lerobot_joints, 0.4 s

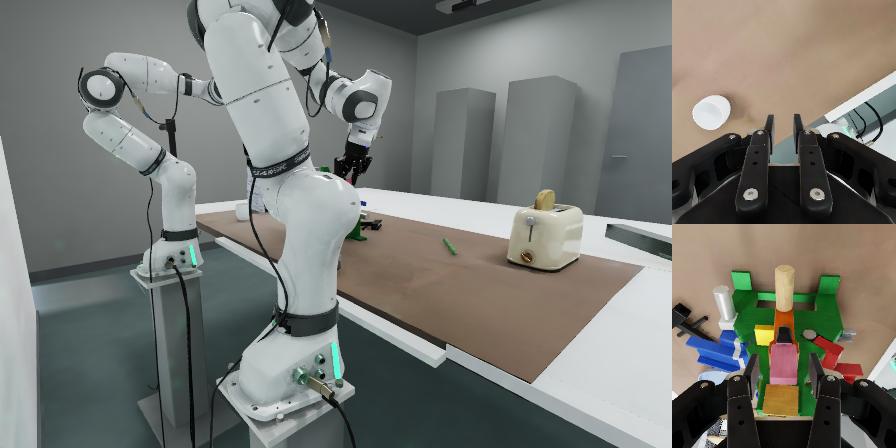R joints -12 -24 40 -136 47 126 94, 397 -69 217, 8 44 -89, -100 2 -8, 48. L joints -11 -52 2 -146 2 95 30, 283 399 271, 0 1 -100, -58 -82 0, 21. Camera -346 -914 327, 62 75 -22, 77 -64 0
{"right_j1.pos": -12.0, "right_j2.pos": -24.2, "right_j3.pos": 40.1, "right_j4.pos": -136.0, "right_j5.pos": 47.4, "right_j6.pos": 125.8, "right_j7.pos": 94.3, "right_grip.pos": 55, "left_j1.pos": -10.7, "left_j2.pos": -51.5, "left_j3.pos": 2.4, "left_j4.pos": -146.2, "left_j5.pos": 2.0, "left_j6.pos": 94.9, "left_j7.pos": 30.2, "left_grip.pos": 24}

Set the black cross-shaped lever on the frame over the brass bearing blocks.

{"right_j1.pos": -12.0, "right_j2.pos": -24.5, "right_j3.pos": 39.8, "right_j4.pos": -135.5, "right_j5.pos": 47.3, "right_j6.pos": 124.9, "right_j7.pos": 94.7, "right_grip.pos": 55, "left_j1.pos": -10.9, "left_j2.pos": -51.0, "left_j3.pos": 2.3, "left_j4.pos": -146.1, "left_j5.pos": 1.8, "left_j6.pos": 95.3, "left_j7.pos": 30.0, "left_grip.pos": 28}
